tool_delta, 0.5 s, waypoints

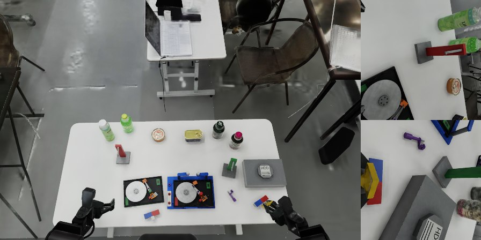R 420 1374 301, -41 68 61, 83 0 56, 16. L -362 1283 321, 19 67 72, 97 0 -25, 105. Camera 1437, 0 87 49, 100 0 0

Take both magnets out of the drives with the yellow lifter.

R482497488500499500484 L500500500
